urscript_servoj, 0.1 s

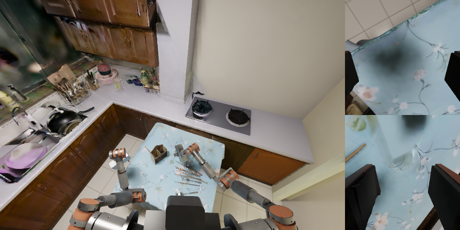R joints -48 99 65 -64 6 74 -77, 578 9 139, 45 24 -86, 77 38 51, 42. L joints -113 -106 73 -119 23 121 -26, 448 460 175, 24 1 -97, 65 -75 15, 72. Camera -71 32 1318, 69 3 -72, 3 -100 0
servoj([-0.8450, 1.7234, 1.1332, -1.1104, 0.1052, 1.2856, -1.3411]) # right
rq_move(107) # right
servoj([-1.9739, -1.8473, 1.2741, -2.0766, 0.4033, 2.1115, -0.4614]) # left
rq_move(0) # left

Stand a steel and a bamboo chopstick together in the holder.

servoj([-0.8399, 1.7576, 1.2362, -1.0587, 0.0759, 1.3741, -1.1530]) # right
rq_move(108) # right
